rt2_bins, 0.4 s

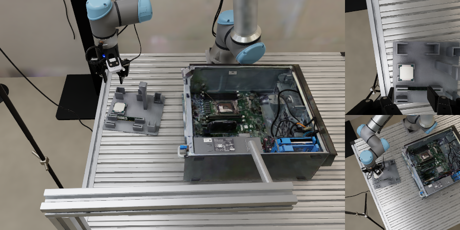R 293 -480 174, 0 0 -100, 15 99 0, 58. Camera 1114 -287 954, -64 2 -77, 3 100 0

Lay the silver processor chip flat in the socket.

0 128 129 51 128 128 128 88
